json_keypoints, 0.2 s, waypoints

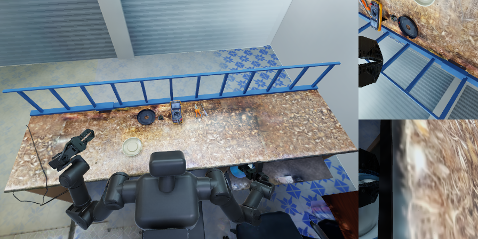R 272 -548 -122, 71 32 -62, 21 -94 -25, 10. L 359 440 349, 85 -23 -47, 52 53 67, 0. Camera -157 -43 1292, 52 -3 -85, -4 -100 0
{"right": {"points": [186.2, -587.1, -48.0, 268.8, -534.0, -118.6, 275.1, -562.4, -126.2]}, "left": {"points": [256.4, 468.1, 405.4, 363.8, 445.5, 355.8, 353.5, 434.8, 342.4]}}

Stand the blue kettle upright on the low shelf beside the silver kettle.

{"right": {"points": [197.4, -585.9, -52.7, 280.9, -537.6, -124.7, 285.1, -556.5, -129.8]}, "left": {"points": [256.3, 467.9, 405.3, 363.7, 445.4, 355.8, 353.4, 434.7, 342.3]}}
